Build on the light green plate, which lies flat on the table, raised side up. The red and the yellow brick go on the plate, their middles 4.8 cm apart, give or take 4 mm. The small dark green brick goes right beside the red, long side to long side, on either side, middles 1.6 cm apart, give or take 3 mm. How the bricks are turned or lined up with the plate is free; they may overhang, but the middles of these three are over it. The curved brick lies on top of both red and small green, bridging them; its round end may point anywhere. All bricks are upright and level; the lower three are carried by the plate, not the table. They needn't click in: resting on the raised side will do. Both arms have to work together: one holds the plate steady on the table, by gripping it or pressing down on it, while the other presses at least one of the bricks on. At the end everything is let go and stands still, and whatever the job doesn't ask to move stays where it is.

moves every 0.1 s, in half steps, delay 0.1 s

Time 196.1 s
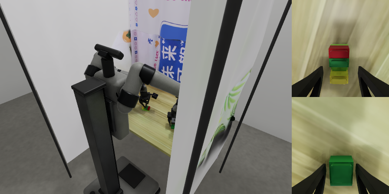C535 R549727483497599483402501518039e548623434 L499719534517598495468501405050e419639542

R502498499499500498492
R502498499500500500492
R502500499500500500492
R500502497500500500492
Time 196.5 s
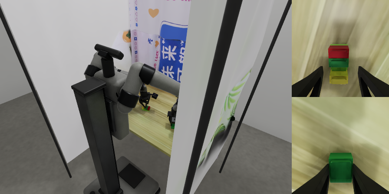C535 R549726483498599484402501518031e548623434 L499719534517598495468501405050e419639542

R499502498500500500495
R499502498500500500495
R500500497500500500506
hold
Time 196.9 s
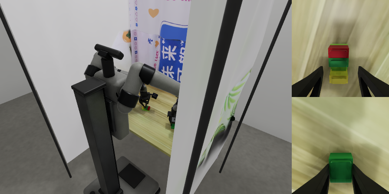C535 R549726483498599483402501518031e548622434 L499719534517598495468501405050e418638542

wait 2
R498474501 L472474523
R498446501 L445450546
R484438524500502497500 L433450563
R478450536498506494500 L439466558
R460462546499506496500 L443476545
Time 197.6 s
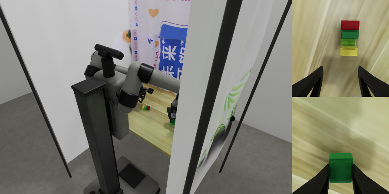C535 R546717486498599483402501521031e548617435 L488711543517598495469501405050e409627543

R470476536 L465484527
R475482539502502496500 L467482532
R465486545500504497500 L463482534
R452484558502506496500 L446478545
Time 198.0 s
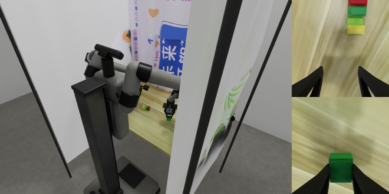C535 R539713493498598482403502524031e547614440 L480708549517598494468500405050e401619541

R464486548 L458484537
R471488543500504497500 L463486531
R466488547499506496500 L462484532
R455486558502506496500 L447480546
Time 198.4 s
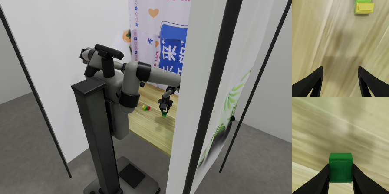C535 R532711501498599483404503527031e545613446 L473706555517598495469500405050e396613539

R462488545 L458486537
R466492541500502497500 L460488533
R462492545499506496500 L454488538
R455490558501506494500 L443482550
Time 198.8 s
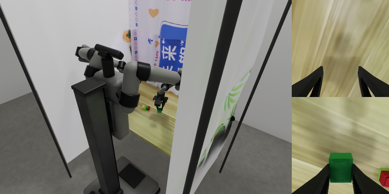C535 R524709509499599484405504530031e542613453 L465703561518598494468500405050e391608536

R461490543 L454488541
R466492541500504497500 L483494517
R460492549500508497500 L503498503
R455492558501508494500 L506498501
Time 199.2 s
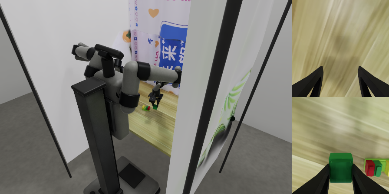C535 R516708519500599484406506535031e538613461 L457701567516599495470501405050e387604533

R455492543 L506498501
R462498539 L506498501
R466500544 L506498501
R467500545
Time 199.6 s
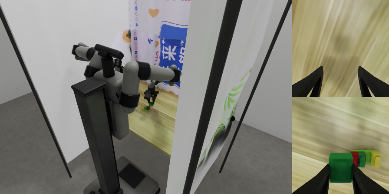C535 R510707527502599484407508535031e534615468 L458701567517598495469501405050e387604533

R457502536
R468502527
R483510514500500503500
R492516506
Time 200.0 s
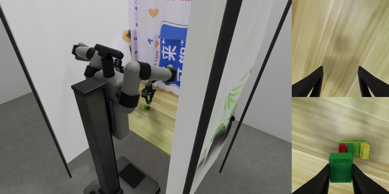C535 R503708533501599484406507534031e531617472 L458701567517598495469501405050e387604533

R498520501500500503500
R496516501499498506500
R491512502499498506500
R491510502
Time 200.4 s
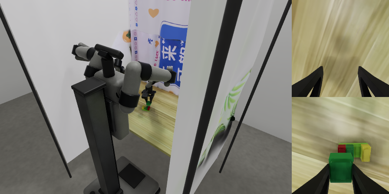C535 R504711533501599483406506534031e530620473 L458701567517598495469501405050e387604533

R491510502501498504500
R493506504
R494506502
R494506502
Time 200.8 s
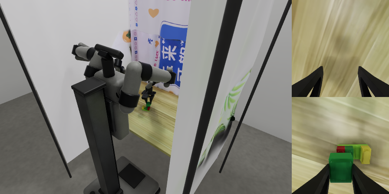C535 R504713533500599484406505534031e530621473 L458701567517598495469501405050e387604533

R494504502
R494502502
R494500502
R493500504
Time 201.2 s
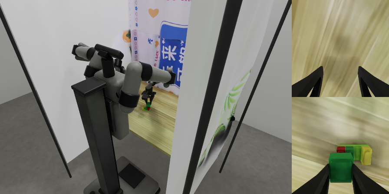C535 R504713533500599484406505534031e530622473 L458701567517598495469501405050e387604533

R494500502
R496500501
hold
hold
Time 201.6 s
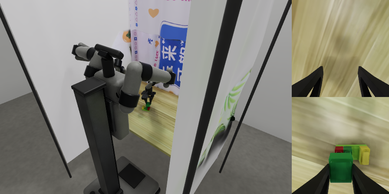C535 R503713533499599484406504533031e530622474 L458701567517598495469501405050e387604533

R497504505
R496508511500498503500
R496512508
R496514501
R499514498500498503500
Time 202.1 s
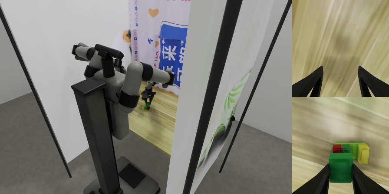C535 R503715534498599484406503533031e528624475 L458701567517598495469501405050e387604533

R499510498
R500508500
R498508501
R500510500498500501500
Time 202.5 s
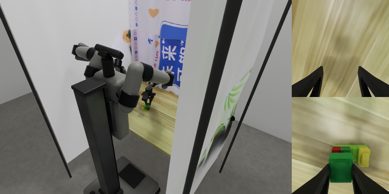C535 R503717534497599484405502532031e528625475 L458701567517598495469501405050e387604533

R499510498
R497506500
hold
hold
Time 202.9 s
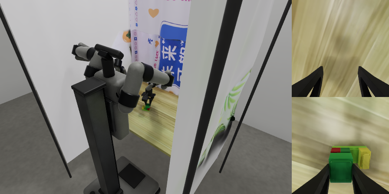C535 R502718534496599483405502532031e527626476 L458701567517598495469501405050e387604533

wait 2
R503504497
R503508497
R503512495
R503512495
R502506496
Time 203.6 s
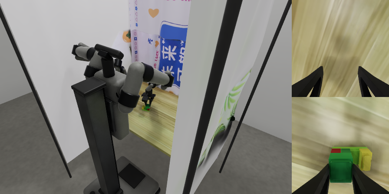C535 R503719534496599484405502531031e527627476 L458701567517598495469501405050e387604533

R502506496
R502504496
R502504496
R502504496
R500504497
R500504497
R500504497
R500504497
R500504497
R500504497
R500504497
R500504497
R500504497500500500522
R500504497500500500522
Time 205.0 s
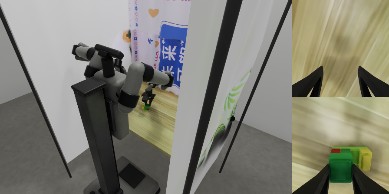C535 R503719534496599484405501531034e527627476 L458701567517598495469501405050e387604533

R499500498500500500515
R501496502
R503498503
R501498502
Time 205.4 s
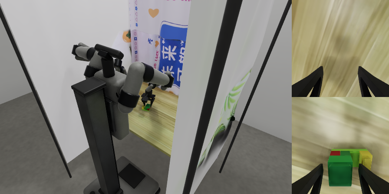C535 R502720534496599483405501531051e528626475 L458701567517598495469501405050e387604533

hold
R500472500
R500444500
R508412509
R520400512
R516436507
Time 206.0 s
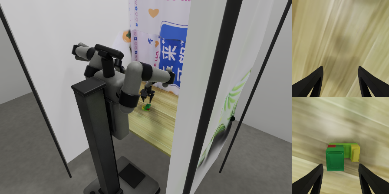C535 R501709535494599484405500532051e529621475 L458701567517598495469501405050e387604533

R510474502
R505500493
R505504493
R505504493
R505502493
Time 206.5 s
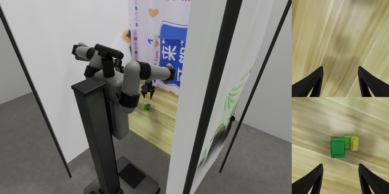C535 R502702536495599485405500532051e529616474 L458701567517598495469501405050e387604533

R503502495
R503502497
hold
hold
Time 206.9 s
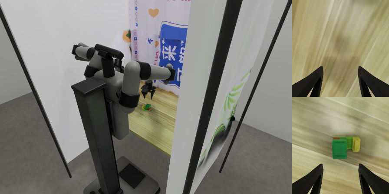C535 R502703536496599484405501531051e529616474 L458701567517598495469501405050e387604533

hold
hold
hold
hold
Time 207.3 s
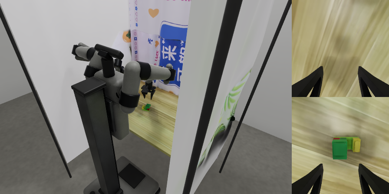C535 R502703535496599484405501531051e529616474 L458701567517598495469501405050e387604533

hold
hold
hold
hold
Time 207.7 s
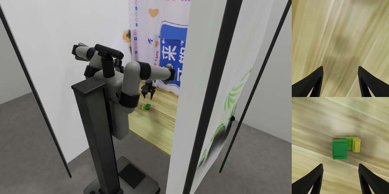C535 R502703535496599484405501531051e529616474 L458701567517598495469501405050e387604533

hold
hold
hold
hold
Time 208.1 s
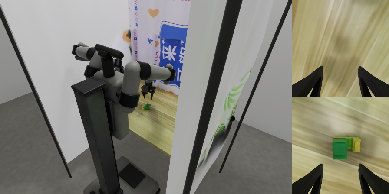C535 R502703535496599484405501531051e529616474 L458701567517598495469501405050e387604533

done
